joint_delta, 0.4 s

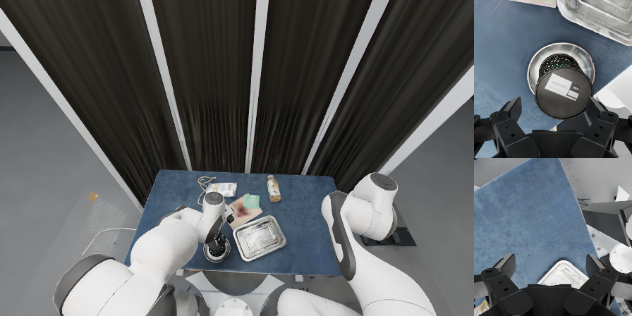R joints -14 -42 -9 -153 -6 112 51, 303 -388 329, 1 0 -100, -91 42 -1, 85. L joints -3 -16 -22 -164 -8 142 -18, 299 125 129, -10 7 -99, -70 -71 2, 77. Camera -42 9 1133, 64 2 -77, 5 -100 1

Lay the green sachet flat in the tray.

L502643528632408492504490
